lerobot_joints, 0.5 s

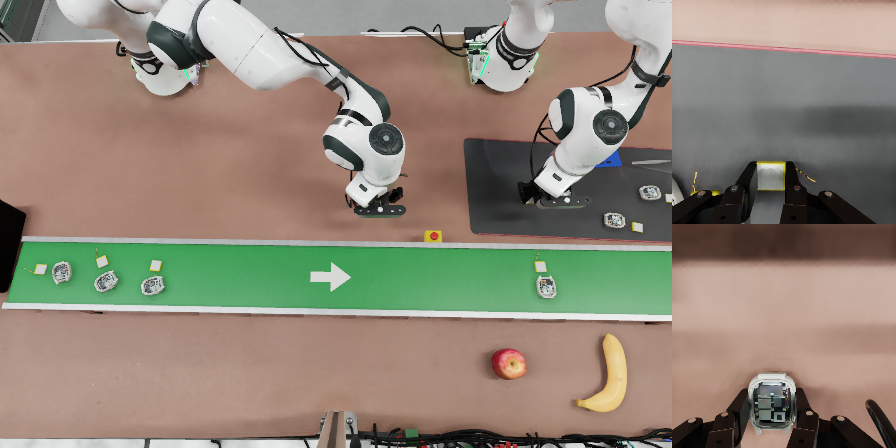R joints 50 62 8 -61 -8 123 58, 433 113 15, 0 0 -100, 1 -100 0, 41. L joints 5 12 -3 -152 2 165 0, 418 549 16, 0 0 -100, 2 -100 0, 26. Camera 859 22 1055, -33 -1 -94, 0 100 -2
{"right_j1.pos": 50.0, "right_j2.pos": 61.6, "right_j3.pos": 7.9, "right_j4.pos": -60.8, "right_j5.pos": -7.7, "right_j6.pos": 122.7, "right_j7.pos": 58.3, "right_grip.pos": 46, "left_j1.pos": 5.2, "left_j2.pos": 11.9, "left_j3.pos": -2.8, "left_j4.pos": -152.3, "left_j5.pos": 1.9, "left_j6.pos": 164.8, "left_j7.pos": 0.2, "left_grip.pos": 29}

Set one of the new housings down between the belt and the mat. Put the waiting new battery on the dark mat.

{"right_j1.pos": 50.0, "right_j2.pos": 61.5, "right_j3.pos": 7.9, "right_j4.pos": -60.9, "right_j5.pos": -7.7, "right_j6.pos": 122.7, "right_j7.pos": 58.3, "right_grip.pos": 65, "left_j1.pos": 4.9, "left_j2.pos": 11.4, "left_j3.pos": -2.8, "left_j4.pos": -152.5, "left_j5.pos": 1.7, "left_j6.pos": 164.4, "left_j7.pos": 0.3, "left_grip.pos": 44}
